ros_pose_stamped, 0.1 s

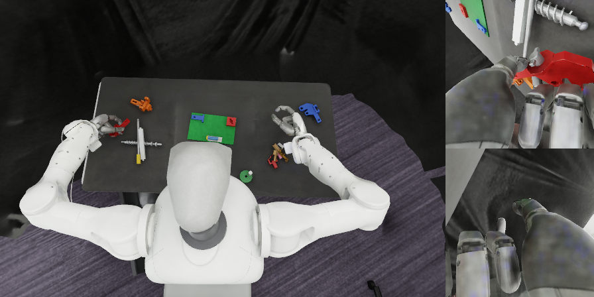R 475 -293 180, 50 84 -22, -77 55 32, 27, tips -38 -81 196, -36 -114 195, -17 -77 100, 3 -78 93, 23 -84 83. L 462 394 83, 1 -64 -77, 73 53 -43, 17, tips -42 82 195, -41 108 196, -20 75 101, 1 77 96, 18 80 85. Camera -9 -42 1240, 30 -2 -95, -2 -100 1
right_pose: {position: {x: 0.4747, y: -0.2925, z: 0.1796}, orientation: {x: -0.265, y: 0.736, z: 0.394, w: 0.483}}
right_gripper: {position: 0.0268}
right_thumb: {thumb_x: -0.0383, thumb_y: -0.0811, thumb_z: 0.1962}
right_index: {index_x: -0.0358, index_y: -0.1137, index_z: 0.1948}
right_middle: {middle_x: -0.0172, middle_y: -0.0773, middle_z: 0.0998}
right_ring: {ring_x: 0.0027, ring_y: -0.0784, ring_z: 0.0932}
right_little: {little_x: 0.0226, little_y: -0.0837, little_z: 0.0834}
left_pose: {position: {x: 0.4616, y: 0.3944, z: 0.0833}, orientation: {x: 0.371, y: 0.864, z: -0.311, w: 0.140}}
left_gripper: {position: 0.0172}
left_thumb: {thumb_x: -0.0418, thumb_y: 0.0818, thumb_z: 0.1950}
left_index: {index_x: -0.0410, index_y: 0.1078, index_z: 0.1956}
left_middle: {middle_x: -0.0196, middle_y: 0.0749, middle_z: 0.1006}
left_ring: {ring_x: 0.0008, ring_y: 0.0770, ring_z: 0.0957}
left_little: {little_x: 0.0180, little_y: 0.0804, little_z: 0.0853}

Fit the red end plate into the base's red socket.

right_pose: {position: {x: 0.4747, y: -0.2923, z: 0.1796}, orientation: {x: -0.265, y: 0.736, z: 0.394, w: 0.483}}
right_gripper: {position: 0.0287}
right_thumb: {thumb_x: -0.0382, thumb_y: -0.0813, thumb_z: 0.1961}
right_index: {index_x: -0.0357, index_y: -0.1133, index_z: 0.1946}
left_pose: {position: {x: 0.4590, y: 0.3853, z: 0.0893}, orientation: {x: 0.371, y: 0.855, z: -0.331, w: 0.146}}
left_gripper: {position: 0.0000}
left_index: {index_x: -0.0410, index_y: 0.1076, index_z: 0.1955}
